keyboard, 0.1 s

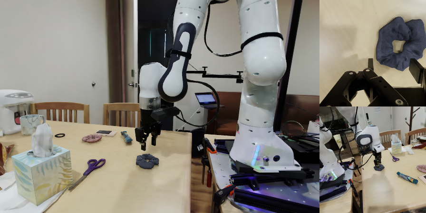R -41 326 677, -2 100 1, -63 0 -77, 60. Camera 387, 0 22 98, 100 -2 0

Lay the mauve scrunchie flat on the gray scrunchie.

> a14 r1 w6 z2
